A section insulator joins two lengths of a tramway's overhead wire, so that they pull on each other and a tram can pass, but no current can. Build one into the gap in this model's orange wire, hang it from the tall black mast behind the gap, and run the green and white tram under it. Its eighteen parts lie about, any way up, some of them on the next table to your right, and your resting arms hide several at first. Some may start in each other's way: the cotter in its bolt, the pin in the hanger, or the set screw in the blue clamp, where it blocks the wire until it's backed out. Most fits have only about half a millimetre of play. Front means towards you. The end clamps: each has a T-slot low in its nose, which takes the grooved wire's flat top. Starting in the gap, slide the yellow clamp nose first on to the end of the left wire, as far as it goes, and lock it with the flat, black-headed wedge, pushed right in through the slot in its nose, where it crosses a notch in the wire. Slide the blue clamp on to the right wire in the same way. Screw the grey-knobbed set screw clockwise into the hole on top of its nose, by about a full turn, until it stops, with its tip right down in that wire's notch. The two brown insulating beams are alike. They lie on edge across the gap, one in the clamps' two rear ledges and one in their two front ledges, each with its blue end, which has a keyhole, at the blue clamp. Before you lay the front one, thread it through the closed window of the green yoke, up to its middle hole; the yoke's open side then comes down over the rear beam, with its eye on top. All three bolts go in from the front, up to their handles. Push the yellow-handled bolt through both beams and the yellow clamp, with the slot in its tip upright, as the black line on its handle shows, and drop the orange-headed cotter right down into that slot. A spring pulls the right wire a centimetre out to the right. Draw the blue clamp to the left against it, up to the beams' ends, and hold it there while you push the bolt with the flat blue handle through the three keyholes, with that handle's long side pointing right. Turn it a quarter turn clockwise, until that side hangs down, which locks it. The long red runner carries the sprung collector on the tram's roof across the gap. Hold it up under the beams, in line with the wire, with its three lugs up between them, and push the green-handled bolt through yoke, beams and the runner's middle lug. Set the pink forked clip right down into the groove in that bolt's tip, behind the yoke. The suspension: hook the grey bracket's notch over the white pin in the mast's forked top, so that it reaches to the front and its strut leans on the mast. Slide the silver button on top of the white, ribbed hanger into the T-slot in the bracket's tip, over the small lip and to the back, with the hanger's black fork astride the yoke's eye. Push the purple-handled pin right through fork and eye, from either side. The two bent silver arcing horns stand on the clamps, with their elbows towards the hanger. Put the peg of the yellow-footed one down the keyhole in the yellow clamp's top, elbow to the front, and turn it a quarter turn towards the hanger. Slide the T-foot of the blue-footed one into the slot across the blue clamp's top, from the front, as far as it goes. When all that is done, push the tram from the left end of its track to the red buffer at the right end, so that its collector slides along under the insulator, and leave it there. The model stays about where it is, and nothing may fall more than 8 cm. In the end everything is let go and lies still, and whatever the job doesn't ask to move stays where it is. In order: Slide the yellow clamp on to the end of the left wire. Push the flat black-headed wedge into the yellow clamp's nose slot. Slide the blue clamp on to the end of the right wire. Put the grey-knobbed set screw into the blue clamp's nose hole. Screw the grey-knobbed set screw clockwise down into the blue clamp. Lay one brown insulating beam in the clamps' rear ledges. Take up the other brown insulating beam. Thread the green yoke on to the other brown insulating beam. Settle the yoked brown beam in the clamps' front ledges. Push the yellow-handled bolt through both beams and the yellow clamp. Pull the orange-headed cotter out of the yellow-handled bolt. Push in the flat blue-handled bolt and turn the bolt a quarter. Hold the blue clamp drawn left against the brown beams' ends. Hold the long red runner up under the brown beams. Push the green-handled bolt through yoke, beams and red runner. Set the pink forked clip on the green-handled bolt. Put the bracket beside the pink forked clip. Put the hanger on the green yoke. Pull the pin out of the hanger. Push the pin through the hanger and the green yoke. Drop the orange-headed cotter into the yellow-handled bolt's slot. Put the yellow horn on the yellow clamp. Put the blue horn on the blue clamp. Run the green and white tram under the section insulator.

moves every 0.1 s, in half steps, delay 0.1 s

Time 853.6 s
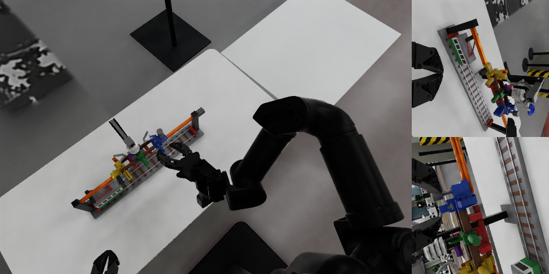C567 R458711327436546561424468444038e553632316 L425700242490557581599500513000e441623114

R532496499468518517500
R530494498466518516500
R529494498467516514500
R529492498469516515500
R529492498468518517500
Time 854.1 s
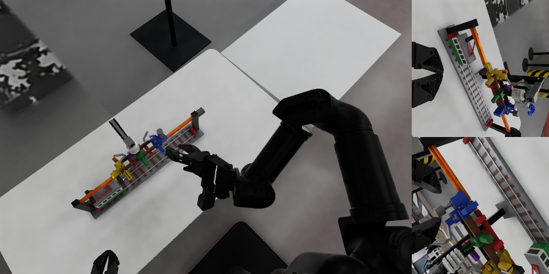C567 R466710327438554557423446468039e567636319 L425700242490557581599500513000e441623114

R530492498468518517500
R528490499469518515500
R528492499469518515500
R528490499468518517500
R530490500468518517500
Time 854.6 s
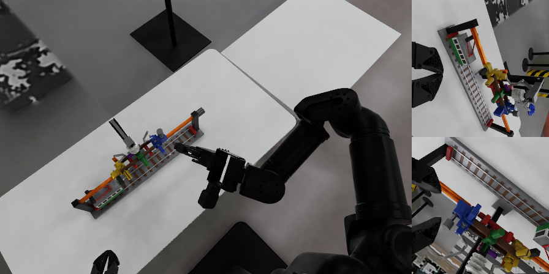C567 R473709327440562551428431497039e581641319 L425700242490557581599500513000e441623114

R528488499470518518500
R528488499471516516500
R530490500469516515500
R529488502468518517500
R527486501470518518500
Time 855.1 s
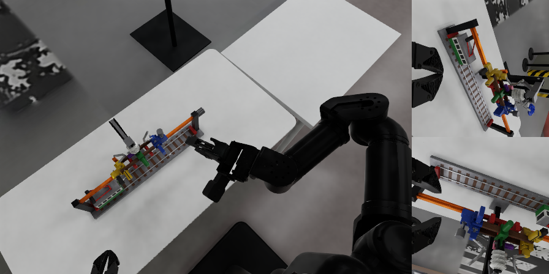C567 R482708327439567542439426529039e596645317 L425700242490557581599500513000e441623114

R527486501471518516500
R528486504471518516500
R527484506472518517500
R528484506472518517500
R528486506471518516500
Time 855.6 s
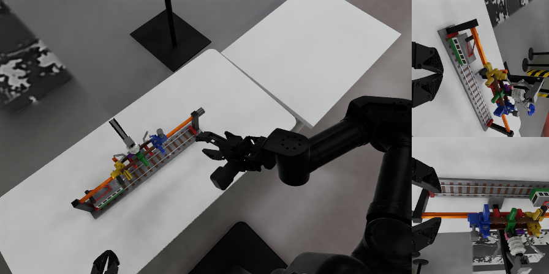C567 R489707327435569533456431557039e609644312 L425700242490557581599500513000e441623114

R529486509471518516500
R528486511472518514500
R531488510472518514500
R531488510472518514500
R533492511472520514500
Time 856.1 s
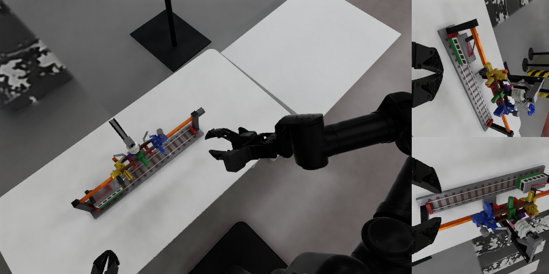C567 R496705326431568524475446580039e621637307 L425700242490557581599500513000e441623114

R531492510472520514500
R534494509472518514500
R534496509470518513500
R536498509470520513500
R535496508470520513500
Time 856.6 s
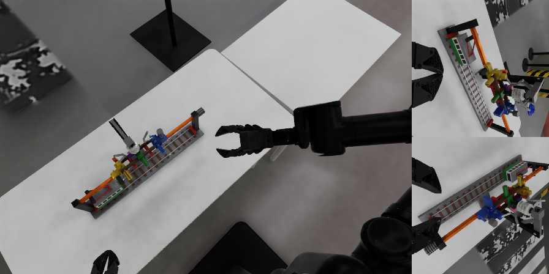C567 R503702327425564517495468595039e630630300 L425700242490557581599500513000e441623114

R533498507473518512500
R528500506478514511500
R523502504482510508500
R514502503489506503500
R512500502489506503500
